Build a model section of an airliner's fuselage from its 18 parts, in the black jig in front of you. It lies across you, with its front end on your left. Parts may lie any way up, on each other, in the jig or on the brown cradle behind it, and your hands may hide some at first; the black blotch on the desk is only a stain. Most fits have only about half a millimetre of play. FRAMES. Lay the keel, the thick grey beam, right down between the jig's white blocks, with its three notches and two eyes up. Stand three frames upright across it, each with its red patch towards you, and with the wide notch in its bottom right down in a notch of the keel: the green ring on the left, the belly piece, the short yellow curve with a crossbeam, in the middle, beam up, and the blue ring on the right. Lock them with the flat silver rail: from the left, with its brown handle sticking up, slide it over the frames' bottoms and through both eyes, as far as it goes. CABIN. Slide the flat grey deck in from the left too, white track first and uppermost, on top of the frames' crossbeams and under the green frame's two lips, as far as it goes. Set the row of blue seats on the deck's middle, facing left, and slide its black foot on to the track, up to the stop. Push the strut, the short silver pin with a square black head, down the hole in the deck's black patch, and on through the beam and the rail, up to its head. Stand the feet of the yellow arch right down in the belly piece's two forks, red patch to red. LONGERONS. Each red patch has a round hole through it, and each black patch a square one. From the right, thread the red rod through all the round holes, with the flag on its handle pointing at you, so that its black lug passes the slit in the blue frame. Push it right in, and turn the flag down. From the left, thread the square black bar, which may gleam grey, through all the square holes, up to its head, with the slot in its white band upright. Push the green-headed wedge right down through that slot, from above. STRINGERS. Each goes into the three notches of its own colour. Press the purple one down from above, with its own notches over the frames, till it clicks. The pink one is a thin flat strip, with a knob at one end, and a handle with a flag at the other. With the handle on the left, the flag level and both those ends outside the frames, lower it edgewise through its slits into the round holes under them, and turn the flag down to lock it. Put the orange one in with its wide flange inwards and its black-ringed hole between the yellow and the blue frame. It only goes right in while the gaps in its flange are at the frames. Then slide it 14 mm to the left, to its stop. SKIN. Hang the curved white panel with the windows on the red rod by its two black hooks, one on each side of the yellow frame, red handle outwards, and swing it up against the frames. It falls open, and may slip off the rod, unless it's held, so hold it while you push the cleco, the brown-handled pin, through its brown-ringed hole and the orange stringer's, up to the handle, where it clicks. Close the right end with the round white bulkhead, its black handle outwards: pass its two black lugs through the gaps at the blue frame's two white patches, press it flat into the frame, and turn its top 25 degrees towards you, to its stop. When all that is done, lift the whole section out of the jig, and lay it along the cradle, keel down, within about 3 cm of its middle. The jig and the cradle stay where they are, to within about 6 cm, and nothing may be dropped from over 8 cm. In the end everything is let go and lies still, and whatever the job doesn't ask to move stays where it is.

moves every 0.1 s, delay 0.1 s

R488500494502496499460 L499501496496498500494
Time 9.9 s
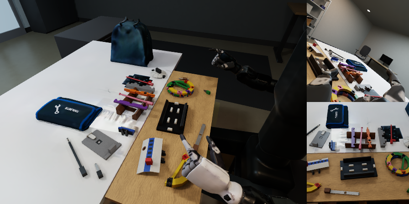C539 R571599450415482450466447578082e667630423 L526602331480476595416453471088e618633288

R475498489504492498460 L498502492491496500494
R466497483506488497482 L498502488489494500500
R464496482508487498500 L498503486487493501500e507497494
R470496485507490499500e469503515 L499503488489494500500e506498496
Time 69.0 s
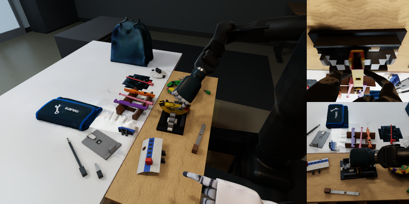C539 R523627393451586513472499404018e581574463 L521608304439549562429431486062e625611255

R501507499
R501505499
R501503499
R501502499
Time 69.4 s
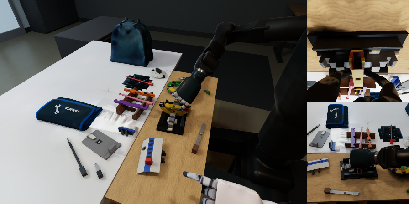C539 R523628393452586513472499404018e581574463 L521608304439549562429431486063e625611255

R501502499
R501502499
hold
hold
R500500500
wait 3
R500500500500500500530
R500500500500500500530
R500500500500500500521
R500500501500500500506
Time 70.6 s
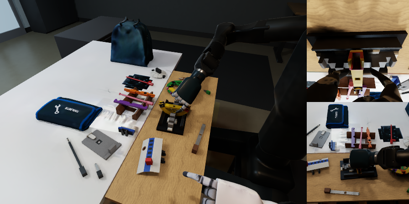C539 R523628393451586513472499404038e581575463 L521608304439549562429431486063e625611255

hold
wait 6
R505489498
R511479496
R514474504500502501491
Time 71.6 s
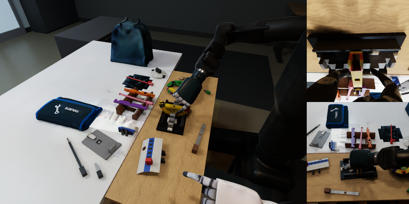C539 R526627392453587513472499404039e582574464 L521608304439549562429431486063e625611255

R511473516500505502491
R507486530500507501500
R503497537501509501500
R501504539501510500500
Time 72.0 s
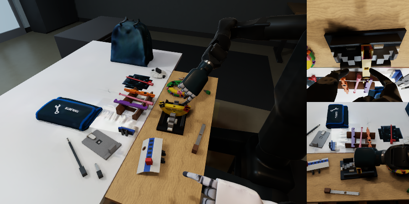C539 R528620400452586517465499406035e586571469 L521608304439549562429431486063e625611255

R502507539500509500500
R502507540500510500500e525507518
R502507540500510500500
R503508539500510499500
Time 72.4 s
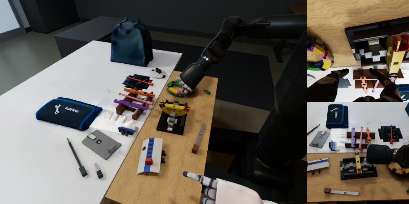C539 R529622412454586522455499411035e593571475 L521608304439549562429431486063e625611255

R503509539501510499500
R502507537501509500500
R501504523500505500500
R499506519500504500500
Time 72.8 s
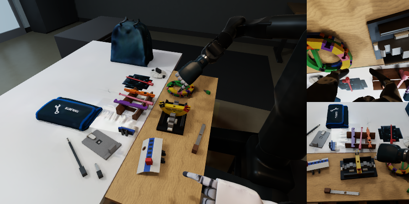C539 R530625425458586527446500416035e600572480 L521608304439549562429431486063e625611255

R497507517500504501500
R498509517500504500500
R499508515500503499500
R500505510
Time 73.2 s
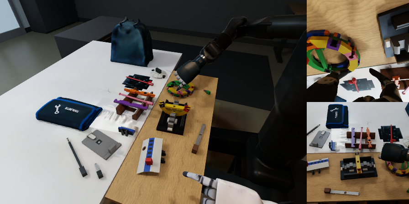C539 R529628431459586529441499419035e602573481 L521608304439549562429431486063e625611255

R499505506
R498506503
R497507503
R497508503
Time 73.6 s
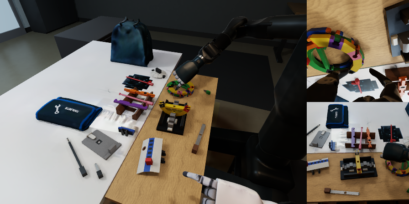C539 R528630434459586530440499420035e603573481 L521608304439549562429431486063e625611255

R498508502
R499507501
R499504499
R500502499
